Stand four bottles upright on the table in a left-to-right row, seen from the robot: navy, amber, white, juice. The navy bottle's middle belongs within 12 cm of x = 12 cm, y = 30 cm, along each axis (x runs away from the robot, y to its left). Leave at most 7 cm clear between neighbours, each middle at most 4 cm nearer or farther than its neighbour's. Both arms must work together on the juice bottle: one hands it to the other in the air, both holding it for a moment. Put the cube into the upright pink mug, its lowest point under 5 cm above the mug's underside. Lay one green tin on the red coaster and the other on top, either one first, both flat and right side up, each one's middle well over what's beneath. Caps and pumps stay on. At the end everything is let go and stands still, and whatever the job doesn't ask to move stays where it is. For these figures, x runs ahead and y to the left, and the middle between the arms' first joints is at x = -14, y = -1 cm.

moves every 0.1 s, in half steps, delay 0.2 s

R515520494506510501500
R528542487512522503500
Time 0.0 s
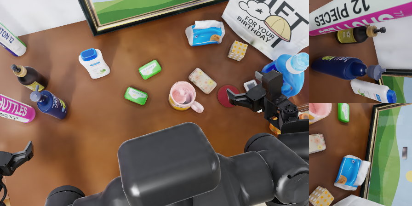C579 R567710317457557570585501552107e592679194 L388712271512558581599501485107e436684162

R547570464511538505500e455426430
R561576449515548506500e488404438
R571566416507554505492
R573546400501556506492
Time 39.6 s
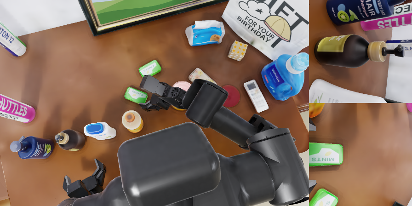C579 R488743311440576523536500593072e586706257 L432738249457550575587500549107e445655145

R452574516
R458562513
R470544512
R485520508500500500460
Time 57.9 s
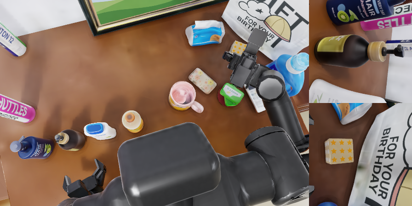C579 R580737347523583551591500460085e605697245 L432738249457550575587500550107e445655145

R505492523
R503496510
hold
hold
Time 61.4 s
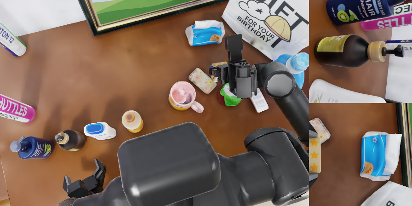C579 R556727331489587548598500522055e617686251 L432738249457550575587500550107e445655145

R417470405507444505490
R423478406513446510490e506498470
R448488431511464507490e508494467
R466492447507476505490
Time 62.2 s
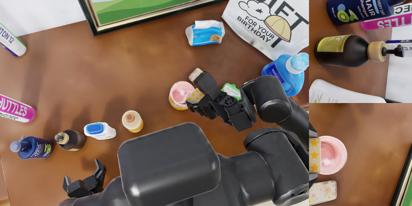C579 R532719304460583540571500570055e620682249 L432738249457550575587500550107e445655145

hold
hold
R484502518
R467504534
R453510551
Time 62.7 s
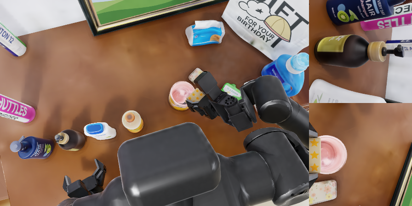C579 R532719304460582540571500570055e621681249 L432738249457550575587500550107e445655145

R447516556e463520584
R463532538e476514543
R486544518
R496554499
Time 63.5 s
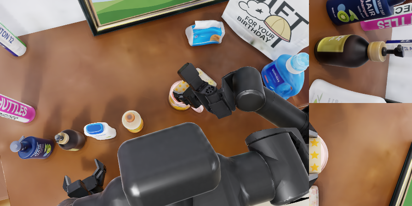C579 R522732315460582541571499571055e614687260 L432738249457550575587500550107e445655145

R503544494
R502526496498500500514
R501512496498500500506
hold
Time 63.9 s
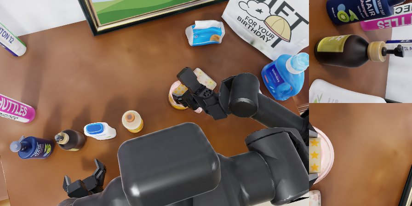C579 R522740315460582541571500570055e615688258 L432738249457550575587500550107e445655145

hold
hold
hold
hold
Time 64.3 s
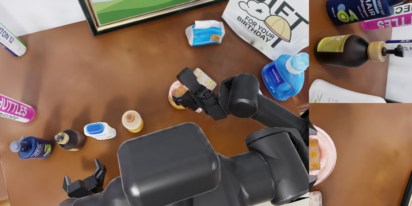C579 R522741314460582540571500570060e615687257 L432738249457550575587500550107e445655145

hold
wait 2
R500482500
R502464498
R502434500502500500507
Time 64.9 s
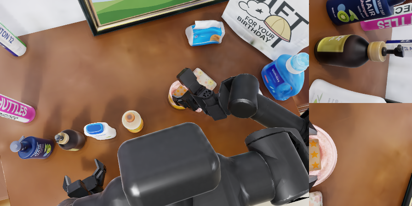C579 R523741314461583540571500570060e615687258 L432738249457550575587500550107e445655145

R504418501502500500507
R508414501504500501533
R514422498504500501530
R514444498504500501532
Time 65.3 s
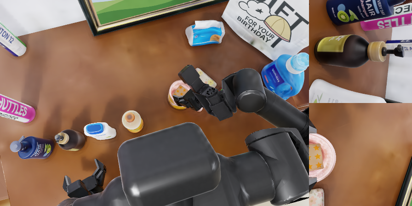C579 R523731312461584538571501570065e615687260 L432738249457550575587500550107e445655145

R510462501504500501517
R506480501502500500509e513480510
R504492502e509486507
hold
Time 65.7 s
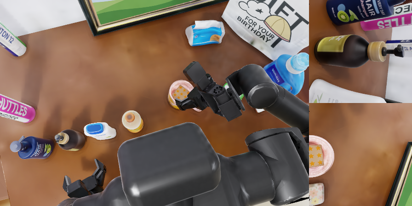C579 R525720311460583539571501571105e617684262 L432738249457550575587500550107e445655145

hold
hold
hold
hold
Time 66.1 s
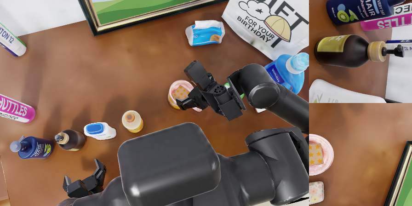C579 R526719311460583540571500570107e618682263 L432738249457550575587500550107e445655145

hold
hold
hold
hold
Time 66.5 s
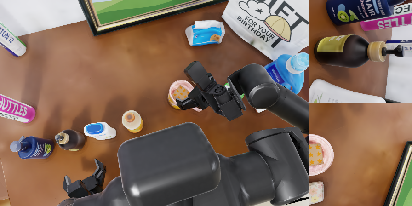C579 R526719311460582540571500570107e618682263 L432738249457550575587500550107e445655145

hold
hold
hold
hold
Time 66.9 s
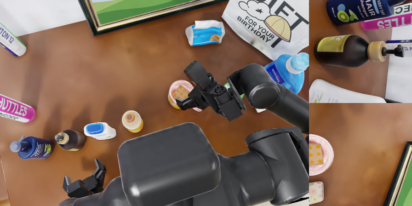C579 R526718311460582540571500570107e618682263 L432738249457550575587500550107e445655145

done
